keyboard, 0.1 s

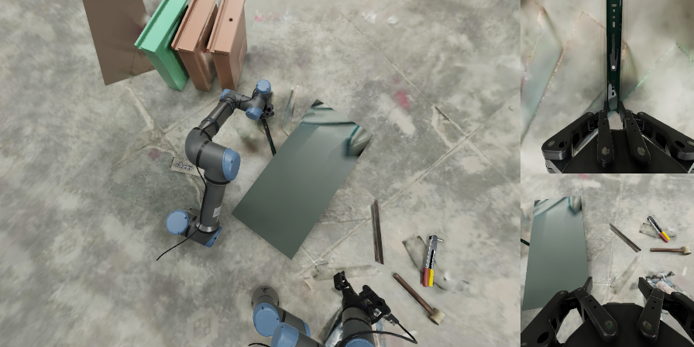R 335 814 -239, 35 89 31, 70 -2 -72, 87. L 13 1211 637, -1 100 1, -96 0 -28, 24. Camera 1230, 0 98 20, 100 0 0

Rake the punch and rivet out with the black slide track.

L> d3 s5 x24
